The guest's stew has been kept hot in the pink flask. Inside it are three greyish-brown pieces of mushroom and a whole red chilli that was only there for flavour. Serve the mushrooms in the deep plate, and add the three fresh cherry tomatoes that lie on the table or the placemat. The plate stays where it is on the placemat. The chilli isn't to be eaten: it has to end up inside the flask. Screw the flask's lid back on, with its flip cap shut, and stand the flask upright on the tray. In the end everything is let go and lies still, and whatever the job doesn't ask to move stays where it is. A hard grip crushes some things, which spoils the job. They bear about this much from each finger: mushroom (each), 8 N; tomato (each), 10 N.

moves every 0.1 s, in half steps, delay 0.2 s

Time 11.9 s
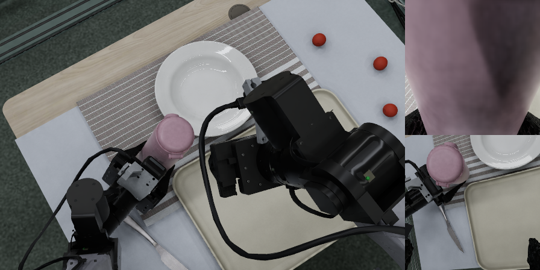C569 R512669308464587532591527531094 L480726327554527580576525440065

R486490491500514512500 L510398490545506519490
R482490488500512510500 L511402486542504517490
R484490489500512510500 L511402488542504517490
R484490489500512510500 L511402488542504515490
R486492491500512510500 L510400490542506515490
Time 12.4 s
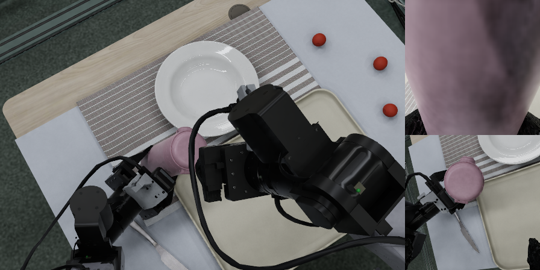C569 R508669305461586532591533524094 L482724324555526579570537439065

R487492491500510510500 L508402489540504514490
R493490494500508508500 L506404493538504512490
R496490497503506507500 L505408495535502507490
R498488498503504505500 L502412498534502505490
R500490498503502505500 L502414498532502504490
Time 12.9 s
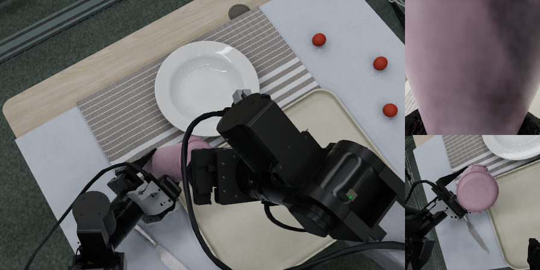C569 R506669304460586532591536519094 L484722322555525580566545440065

R501490496503502505500 L502414498532502504490
R501490496503502505500 L502414498532502504490
R501490496 L502418500530502504490
R500494498 L502434502524502503490
L502460502516502501490
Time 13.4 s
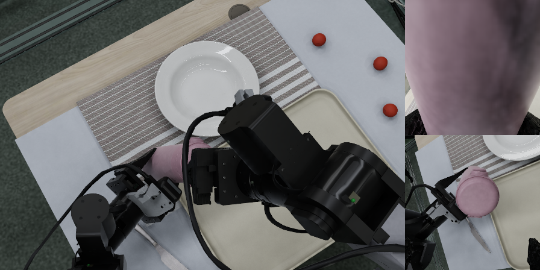C569 R506668304459585534591537518094 L484718322555522581566549442065

L502486500506502499490
hold
L502506498
L502508498
L502508498
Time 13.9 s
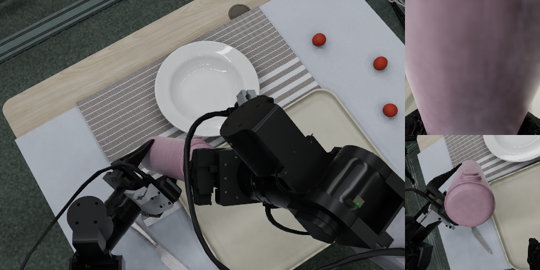C569 R506668304458584534591538518094 L484710323555514583565555448065

L502508498
L500508498
L500508500
L500508500
L500508500
